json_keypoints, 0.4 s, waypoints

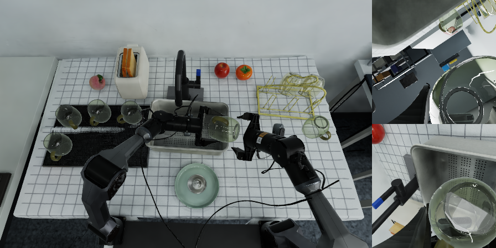R 300 -157 244, 51 36 -78, -85 12 -51, 99. L 339 -95 203, 4 -96 -28, 84 -12 53, 88. Camera 9 -1 937, 42 3 -91, 3 -100 -2
{"right": {"points": [238.7, -200.2, 337.5, 351.1, -164.4, 274.1, 249.5, -149.6, 213.9]}, "left": {"points": [335.2, 20.3, 235.9, 384.7, -101.6, 231.4, 294.0, -88.4, 174.1]}}

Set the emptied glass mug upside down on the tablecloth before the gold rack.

{"right": {"points": [253.3, -188.2, 318.4, 366.8, -151.5, 257.3, 265.4, -136.0, 195.5]}, "left": {"points": [335.5, 20.5, 235.9, 367.8, -98.8, 220.5, 311.5, -90.6, 184.9]}}
